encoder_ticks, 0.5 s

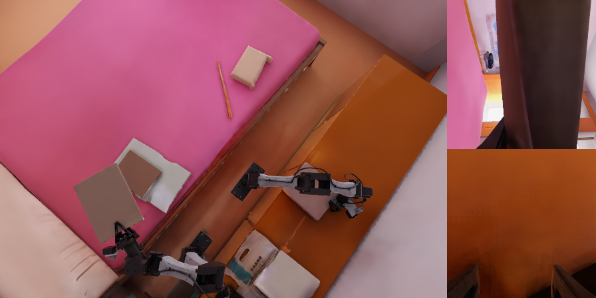R joints -148 144 113 -56 31 49, -458 -415 348, -31 41 -86, 36 89 29, 55. L joints 31 57 29 32 49 -94, 326 274 653, 94 -32 4, -4 2 100, 21. Camera 56 -87 1728, 12 -15 -98, -79 -62 0
366,3684,3334,1409,2399,2607,55,2400,2693,2374,2411,2611,984,21

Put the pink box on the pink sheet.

368,3630,3259,1305,2265,2576,54,2400,2693,2374,2411,2611,984,0
